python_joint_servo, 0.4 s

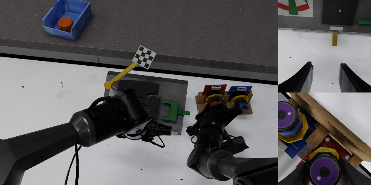R joints 27 126 -59 47 -48 113, 503 -175 57, 92 -14 -36, -17 70 -70, 34. L joints -45 115 -90 18 55 -58, 361 20 112, 36 1 -93, 2 -100 0, 32. Camera 18 -46 758, 57 10 -81, 18 -98 0
right.servo_j([0.473, 2.200, -1.037, 0.821, -0.843, 1.970])
right.gripper.move(0.034)
left.servo_j([-0.792, 2.011, -1.569, 0.306, 0.967, -1.011])
left.gripper.move(0.032)

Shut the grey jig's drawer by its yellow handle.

right.servo_j([0.471, 2.200, -1.034, 0.827, -0.834, 1.963])
right.gripper.move(0.000)
left.gripper.move(0.034)
